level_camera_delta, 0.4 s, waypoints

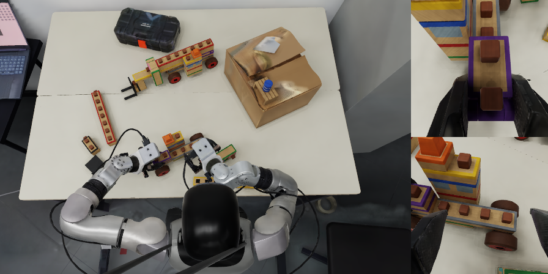R -42 907 270, -51 53 68, 79 -1 61, 78. L -165 960 245, 64 71 30, 42 0 -91, 31. Camera 1034, -1 95 32, 100 1 0

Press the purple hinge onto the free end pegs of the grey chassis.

R500500500500500500501 L499500500500499499516
